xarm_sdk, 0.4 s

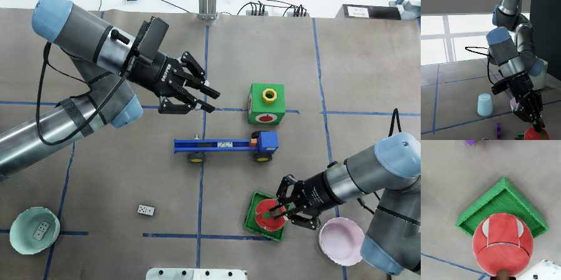R 265 -192 123, -24 53 -81, -89 -46 -4, 16. L 459 -22 321, -26 -87 -42, -96 28 0, 29. Camera 195 -22 807, 35 0 -94, 2 -100 1
right.set_servo_cartesian([264.9, -192.5, 122.8, -177.3, 35.6, -60.8])
right.set_gripper_position(154)
left.set_servo_cartesian([458.7, -22.3, 320.7, 180.0, -65.0, -106.4])
left.set_gripper_position(283)

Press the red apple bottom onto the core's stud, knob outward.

right.set_servo_cartesian([264.9, -192.4, 122.9, -177.3, 35.6, -60.8])
right.set_gripper_position(437)
left.set_gripper_position(277)
